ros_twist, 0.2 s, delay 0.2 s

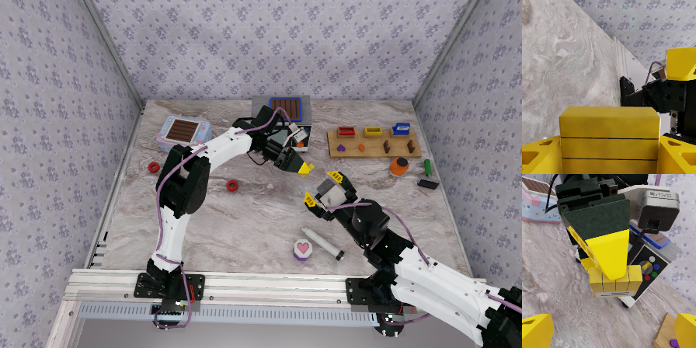R 240 -122 192, 84 53 -14, 53 -71 46, 74. L 309 -85 171, -39 -88 -28, -63 3 78, 50. Camera -167 13 906, 53 4 -85, 3 -100 -2

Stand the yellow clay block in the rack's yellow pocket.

right_twist: {linear: {x: 0.000, y: 0.000, z: 0.000}, angular: {x: 0.00, y: 0.00, z: 0.00}}
right_gripper: {position: 0.075}
left_twist: {linear: {x: 0.000, y: 0.000, z: 0.000}, angular: {x: 0.00, y: 0.00, z: 0.00}}
left_gripper: {position: 0.038}
